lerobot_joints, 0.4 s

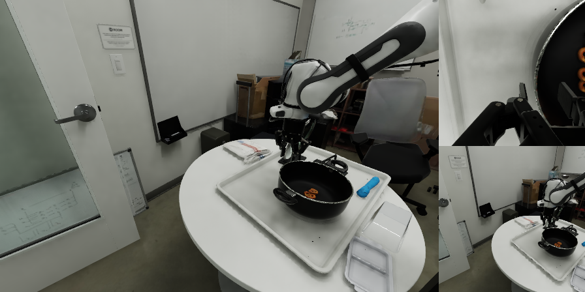R joints -16 61 10 -74 -12 133 -85, 726 -106 152, 1 -2 -100, -99 14 -1, 42. Camera 476 533 532, 62 -63 -47, -71 -70 -1
{"j1.pos": -16.0, "j2.pos": 61.1, "j3.pos": 10.5, "j4.pos": -73.8, "j5.pos": -12.1, "j6.pos": 133.5, "j7.pos": -84.8, "grip.pos": 47}

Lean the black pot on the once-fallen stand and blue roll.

{"j1.pos": -15.6, "j2.pos": 63.8, "j3.pos": 10.5, "j4.pos": -69.6, "j5.pos": -11.3, "j6.pos": 131.2, "j7.pos": -84.3, "grip.pos": 47}
